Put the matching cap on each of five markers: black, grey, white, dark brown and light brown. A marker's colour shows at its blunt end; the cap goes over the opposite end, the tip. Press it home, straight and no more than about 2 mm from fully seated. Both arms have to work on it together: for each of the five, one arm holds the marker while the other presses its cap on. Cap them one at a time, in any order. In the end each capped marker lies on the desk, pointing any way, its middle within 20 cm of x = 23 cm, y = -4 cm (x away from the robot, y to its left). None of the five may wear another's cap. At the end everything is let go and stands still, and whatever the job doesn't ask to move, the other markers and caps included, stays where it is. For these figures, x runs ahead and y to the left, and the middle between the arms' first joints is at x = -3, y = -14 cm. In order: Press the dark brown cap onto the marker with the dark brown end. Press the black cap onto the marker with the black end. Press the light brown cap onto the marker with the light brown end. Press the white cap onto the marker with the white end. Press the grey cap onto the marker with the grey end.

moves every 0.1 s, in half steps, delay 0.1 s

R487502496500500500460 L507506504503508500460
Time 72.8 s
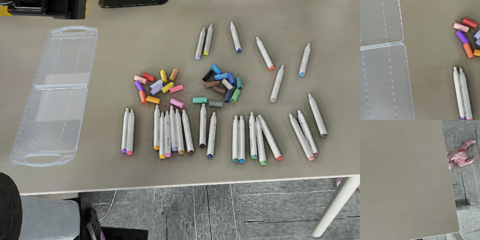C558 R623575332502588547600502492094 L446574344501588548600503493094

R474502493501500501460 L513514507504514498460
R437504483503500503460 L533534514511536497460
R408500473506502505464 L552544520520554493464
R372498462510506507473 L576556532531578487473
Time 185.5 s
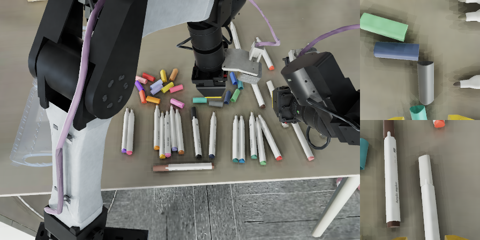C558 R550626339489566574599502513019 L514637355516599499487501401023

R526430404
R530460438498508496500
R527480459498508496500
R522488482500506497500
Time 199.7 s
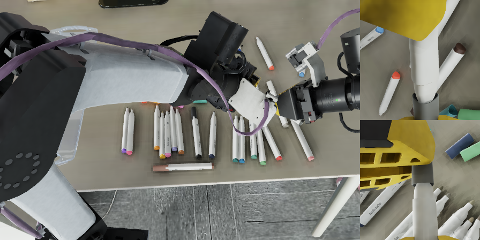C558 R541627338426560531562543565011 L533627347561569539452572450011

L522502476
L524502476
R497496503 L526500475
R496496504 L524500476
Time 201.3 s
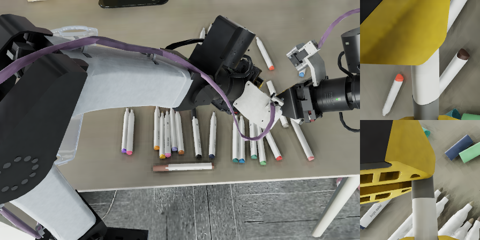C558 R541627338426559532563544564011 L534627347561568541452573451011

L501504493
L501504493
L501504493
L501504493
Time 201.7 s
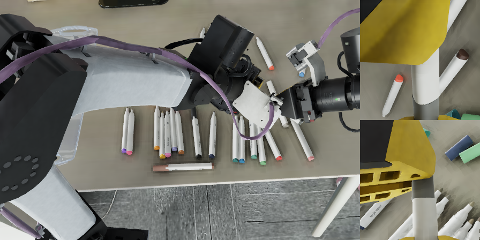C558 R540627338426559532563544564011 L534627347561568541452573451011

L501504493
L503504494499502501514
L501504496499500501513
L497500497499500501511
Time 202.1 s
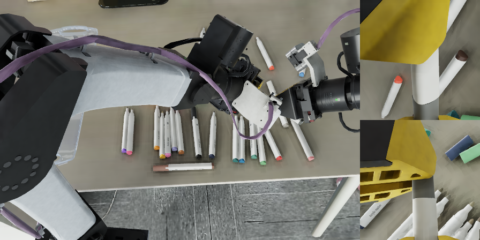C558 R540627339426559532562542566011 L534627345563569536451571450022

R501504496 L490494507504494504500
R501504496494502500490 L477482501504494504500
R500504497494502500490 L466470496504492504500
R501504499494504500490 L448460498502488507500
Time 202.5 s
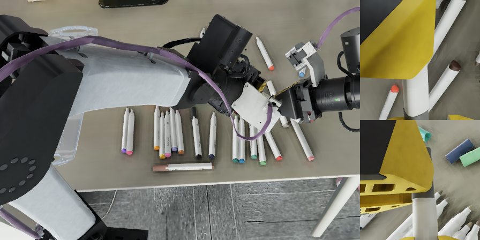C558 R540627339426559532562541567011 L533625343564569534451571449022

R501504496494502500490 L438460506499484510500
R492506506497504497490 L418464525488474516500
R482510514501504496490 L405466538480466522500
R456520542508508488490 L392456550470458521500
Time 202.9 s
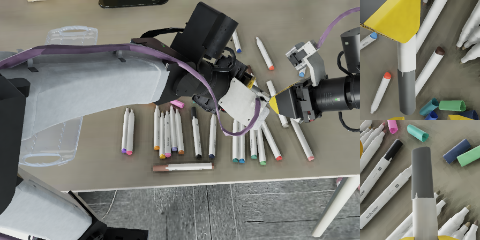C558 R540628340428561534564540565011 L522619344557575532452563439022

R431526564515510484490 L380454548463452523500
R401532596523516475490 L369458540454450520500
R389538618530520470490 L367466533449450521500
R388540628533524467490 L368476526441450517500
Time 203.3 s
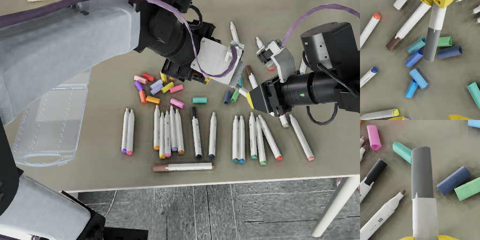C558 R523635353437565542571526566011 L504607352547583528467547418022

R397542628532528465490 L368486520435450514500
R424536604527526468490 L370484514435450508500
R444534582520522469490 L375480513438452506500
R478532548510516474490 L393482505443458502500
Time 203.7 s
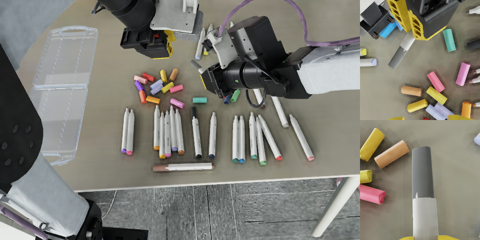C558 R507639370449565557579508561011 L485601359543589515490522403022

R495534526505510480490 L407486501450464501500
R507544507501506484490 L435496492460474502500
R506552500500502489490 L454502491469482504500
R503554497500500492490 L473508491479490508500
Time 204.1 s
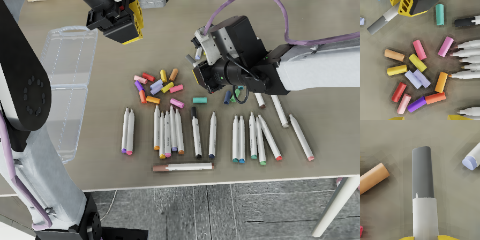C558 R507644372455567560582504558011 L476598359546589506503505400022

R498552496501498493490 L480512495486494509500
R498540496503498494490 L480514501491494510500
R498532496 L479516505495494512500
R498526493 L479516508498494511500
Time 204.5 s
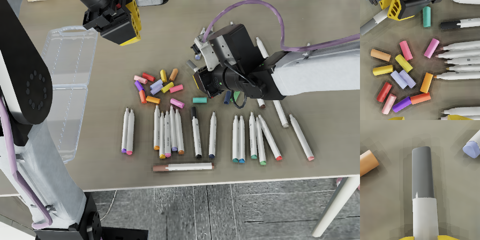C558 R507647373456566560582503557011 L477598357546589503504502400022

R500524492 L479516511498496511500
R500524492500498494514 L481516509498496511500
R501524490498498493508 L483514509499498510500
R501524490497498494506 L487506505500498508500
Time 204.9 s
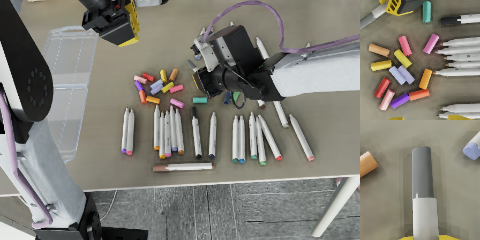C558 R507647373456566561582502558021 L475600358544590502505500400022

R501518493 L493500505
R503510497 L497498503
R503504500
hold
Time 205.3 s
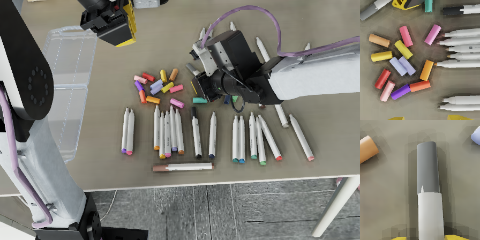C558 R507649372456567560581501558019 L474600359541591503506500400022

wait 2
R501488499
R501476499
R501450499
R503424497
R505406494
R504388493
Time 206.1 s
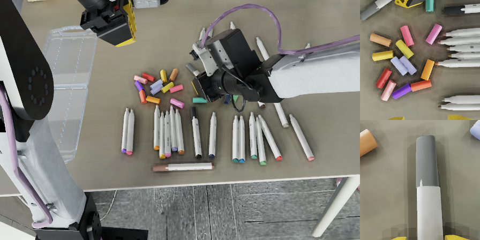C558 R508649371459571557581500558019 L474600359541591503506501400022

R513374480507500507500
R522370464510500509500
R544370434510500509500
R554374414507500507500
